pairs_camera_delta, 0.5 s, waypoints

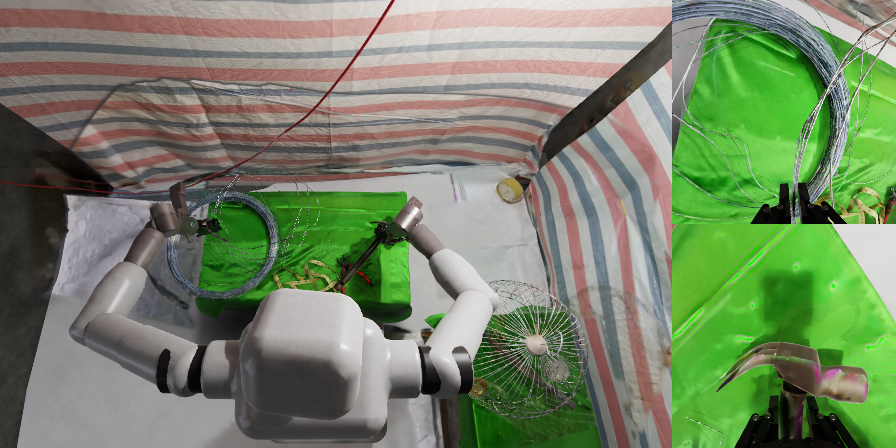R 164 51 1408, -20 23 95, 73 68 -1, 25. L -404 17 1317, 30 8 95, 87 -44 -23, 8. Camera 1420, 0 -32 -95

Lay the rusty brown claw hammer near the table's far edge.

R: position x=-70 y=-28 z=+10 rotation rx=+2.9 ry=+4.5 rz=+25.3 grip=-25 | L: position x=+1 y=+0 z=+0 rotation rx=-0.1 ry=+0.2 rz=+0.0 grip=-8
